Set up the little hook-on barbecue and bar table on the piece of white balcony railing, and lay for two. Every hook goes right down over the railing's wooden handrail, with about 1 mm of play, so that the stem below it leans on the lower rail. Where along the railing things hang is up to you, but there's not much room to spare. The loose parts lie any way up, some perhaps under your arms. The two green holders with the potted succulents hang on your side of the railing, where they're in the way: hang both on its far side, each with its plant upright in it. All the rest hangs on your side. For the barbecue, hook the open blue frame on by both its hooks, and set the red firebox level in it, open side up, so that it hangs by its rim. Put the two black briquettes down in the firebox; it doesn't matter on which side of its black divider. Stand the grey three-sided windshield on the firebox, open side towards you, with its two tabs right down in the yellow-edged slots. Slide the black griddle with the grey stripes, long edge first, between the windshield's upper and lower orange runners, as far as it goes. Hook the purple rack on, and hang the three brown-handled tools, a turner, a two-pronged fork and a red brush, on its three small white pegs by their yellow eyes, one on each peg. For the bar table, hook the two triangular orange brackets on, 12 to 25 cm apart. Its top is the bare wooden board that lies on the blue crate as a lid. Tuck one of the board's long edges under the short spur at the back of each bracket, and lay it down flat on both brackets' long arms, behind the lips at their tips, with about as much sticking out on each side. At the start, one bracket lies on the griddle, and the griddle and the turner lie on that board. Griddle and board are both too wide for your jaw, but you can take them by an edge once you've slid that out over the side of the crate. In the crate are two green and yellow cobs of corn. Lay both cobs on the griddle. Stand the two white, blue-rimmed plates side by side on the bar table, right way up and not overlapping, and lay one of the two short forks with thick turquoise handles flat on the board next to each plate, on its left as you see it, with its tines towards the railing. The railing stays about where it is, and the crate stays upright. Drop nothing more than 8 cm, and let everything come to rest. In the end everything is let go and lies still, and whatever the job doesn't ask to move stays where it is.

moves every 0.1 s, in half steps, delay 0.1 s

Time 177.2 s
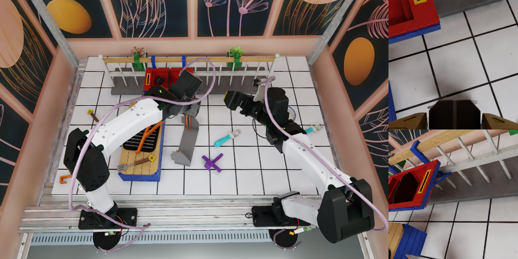C561 R540684382451538579581554524093 L498691382520579558595499469031

L504446577523518492490
L506446578524518493490
L508444579526520494490
L505440593528522495490
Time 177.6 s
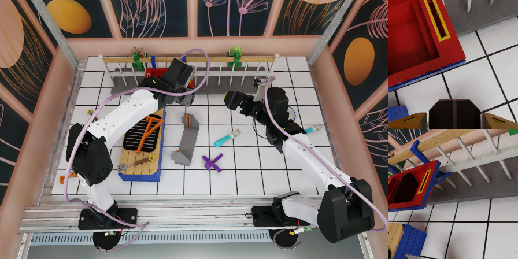C561 R540684382451538579581554524093 L494689391521577560594502465031

L504442582526518494490
L504448582530518495490
L507456583530518498490
L508458595532520499490
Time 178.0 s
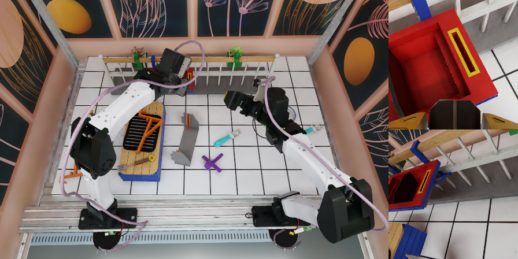C561 R540684382451538579581554524093 L490688403522574563592507461031

L504472595530516498490
L504480582529514497490
L511482565527512496490
L519472549523512494490
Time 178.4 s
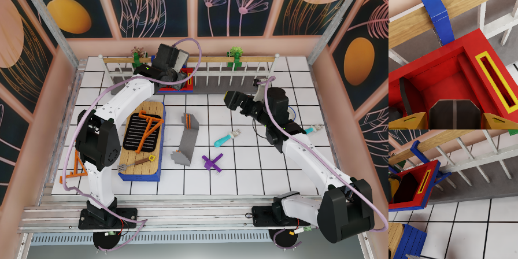C561 R540684382451538579581554524093 L486692415522571567589513457031

L519476533519510494490
L517482523514508494490
L516486517513506493490
L513494514510504494490
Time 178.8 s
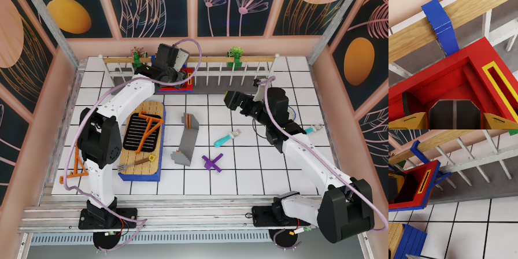C561 R540684382451538579581554524093 L486693418523570568588516455031

L512502511507504495490
L510502510507504495490
L512502511507504495490
L510502512507504495490
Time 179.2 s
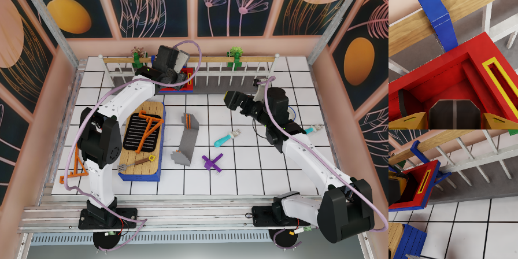C561 R540684382451538579581554524093 L486695417522570568588516455031

L511496513507504495490
L513492514508504493490
L513488514510504494490
L513488514510504494490
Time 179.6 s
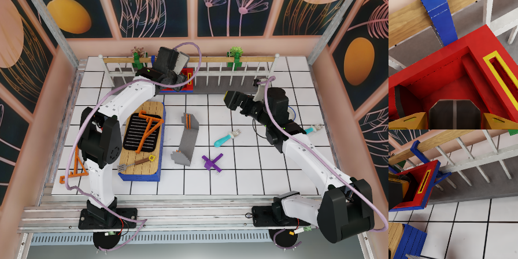C561 R540684382451538579581554524093 L486697417522571567588516455031

L513488514510504494490
L513486514510504494490
L511486513508504493490
L509490509506502497490
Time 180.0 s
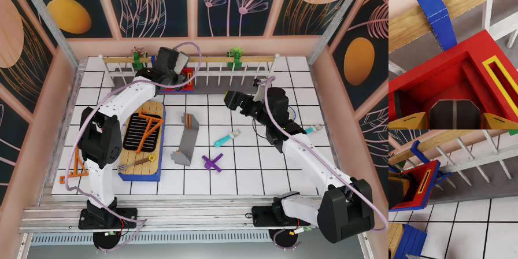C561 R540684382451538579581554524093 L487696418523569568588515455031

L506494506
hold
hold
hold
